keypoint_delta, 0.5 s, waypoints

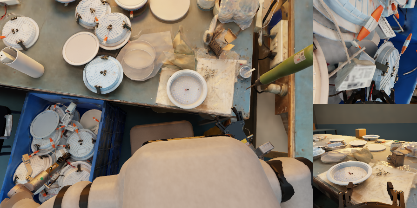R 274 690 81, -46 0 89, 89 0 46, 70. L -485 1011 -111, 40 73 56, 40 -69 60, 12. Camera 778, 0 98 18, 100 0 0

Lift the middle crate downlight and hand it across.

R500500500500500500500500500 L508476508506486507513483514
